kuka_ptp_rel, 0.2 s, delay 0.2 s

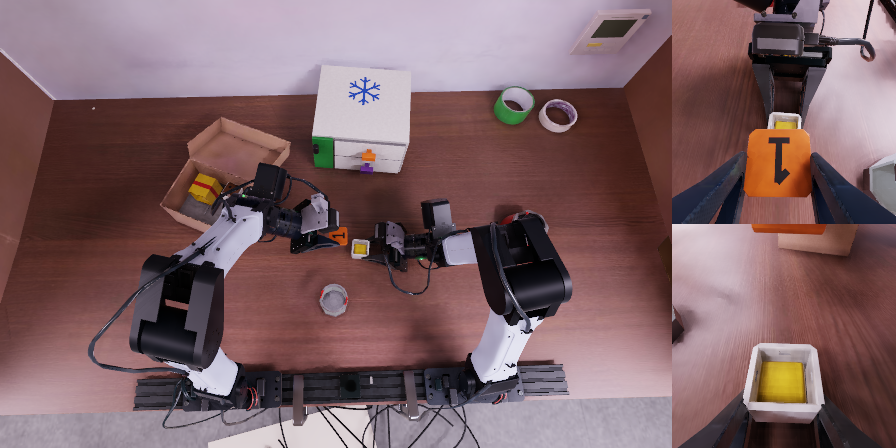R joints 9 116 41 13 -62 -58, 300 -46 16, 7 91 -41, 100 -9 -1, 40. L joints -15 103 61 -32 54 68, 308 33 105, -3 -83 -56, -100 2 4, 39. Camera 29 34 894, 36 -1 -93, -2 -100 0

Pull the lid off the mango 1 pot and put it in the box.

R: PTP_REL {A1 0.00, A2 -4.78, A3 -1.64, A4 -3.52, A5 -0.25, A6 -1.30}
R: GRIP(20.2)
L: PTP_REL {A1 1.86, A2 -1.20, A3 1.43, A4 -3.06, A5 -2.23, A6 -0.78}
L: GRIP(25.1)
